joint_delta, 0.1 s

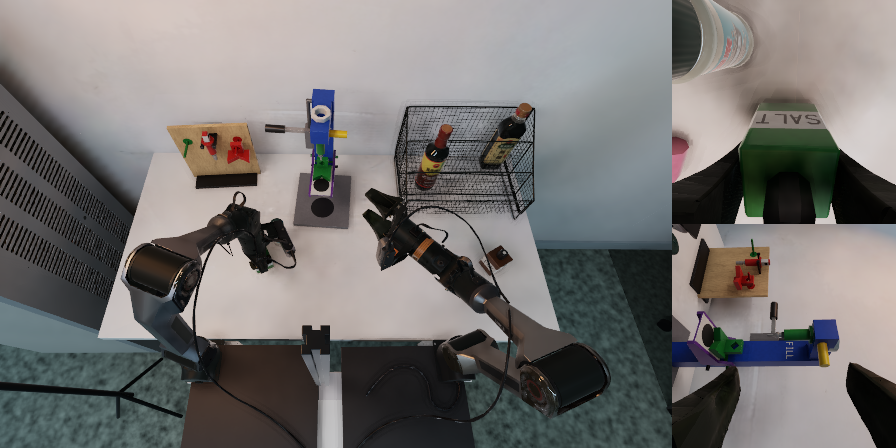R joints 20 67 -23 -36 -45 -65, 281 -88 290, 71 70 -1, 0 2 100, 80. L joints -21 100 -50 -4 45 45, 258 191 45, -1 1 -100, -91 -42 1, 50. Camera -110 0 965, 46 -2 -89, 0 -100 2

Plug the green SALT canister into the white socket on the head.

R498552459447467531499 L501472483503542493486
